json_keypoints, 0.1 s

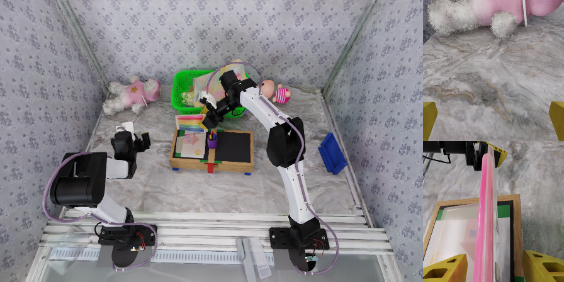R 399 56 163, -17 80 -57, 97 3 -23, 41. L 384 356 70, 87 24 -43, 25 -97 -4, 93. Camera -171 -8 869, 56 2 -83, 3 -100 -1
{"right": {"points": [418.6, -40.4, 231.9, 368.8, 54.7, 170.1, 428.3, 56.8, 155.7]}, "left": {"points": [279.8, 326.9, 122.2, 398.0, 301.3, 67.7, 369.8, 410.6, 72.4]}}

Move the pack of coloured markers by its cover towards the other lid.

{"right": {"points": [416.7, -37.0, 250.0, 372.8, 60.1, 187.0, 431.9, 61.2, 176.3]}, "left": {"points": [279.8, 326.9, 122.3, 398.0, 301.3, 67.8, 369.8, 410.6, 72.5]}}
